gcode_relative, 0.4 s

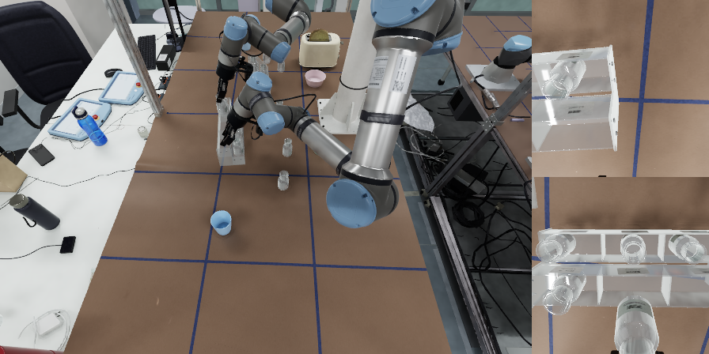R 598 170 254, 34 3 -94, -10 100 0, 36. L 562 362 203, 50 -1 -87, 1 100 0, 52. Camera 367 1110 1000, 2 -58 -82, -100 -3 -1

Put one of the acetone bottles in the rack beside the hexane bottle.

T1 G91 G1 X-1.0 Y-3.8 Z0.4 A0.0 B0.0 C0.0 S0.0
T2 G91 G1 X0.0 Y0.0 Z0.0 A0.0 B0.0 C0.0 S52.3
